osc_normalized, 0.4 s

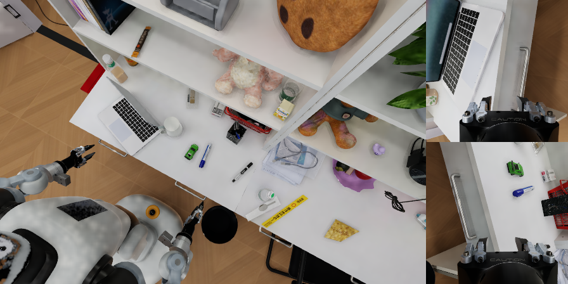R 258 -272 61, 75 8 -65, 65 -24 72, 50. L 230 332 38, 70 -2 -71, -71 -16 -69, 46. Camera 317 -306 1167, 21 11 -97, 49 -87 0

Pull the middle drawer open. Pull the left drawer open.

[-0.106, 0.067, -0.152, -0.177, 0.099, 0.101, 0.12, -0.089, -0.028, -0.149, 0.175, 0.090, -0.106, 0.21]
